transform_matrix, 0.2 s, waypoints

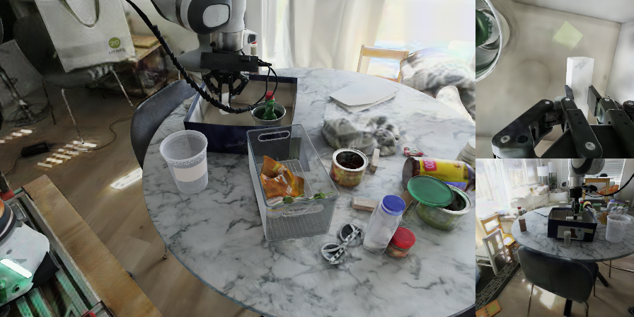R 630 -20 119, -8 8 -99, -65 75 11, 24. Camera 133 -579 569, 51 53 -68, 69 -73 -6
matrix: -0.756 -0.650 -0.075 0.630 -0.654 0.752 0.076 -0.020 0.007 0.107 -0.994 0.119; gripper: 0.024

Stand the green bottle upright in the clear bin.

matrix: -0.763 -0.643 -0.069 0.627 -0.646 0.762 0.051 -0.022 0.020 0.083 -0.996 0.092; gripper: 0.000
